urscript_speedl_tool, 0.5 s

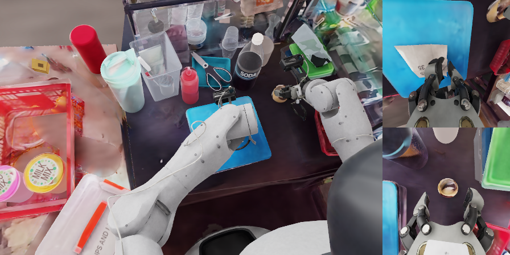R 349 877 490, -20 82 54, 94 0 35, 87. L 157 845 326, 20 93 31, 95 -26 17, 8. Camera 954, 0 93 36, 100 0 0

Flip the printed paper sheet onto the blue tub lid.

speedl(in_tool([0.000, 0.001, 0.000, 0.00, 0.00, 0.00]), a=5) # right
rq_move(72) # right
speedl(in_tool([0.000, 0.000, 0.002, 0.00, 0.00, 0.00]), a=5) # left
rq_move(255) # left
